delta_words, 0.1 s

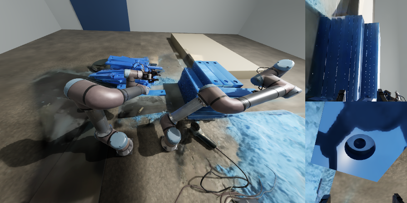R 1038 491 610, 54 81 22, -37 0 93, 87. L 79 492 716, 93 26 26, 25 -97 7, 48. Camera 893, 3 77 64, 100 -4 0

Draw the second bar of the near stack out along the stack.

R right 2 down 2 tipaway 0 open 1 L right 0 open 1
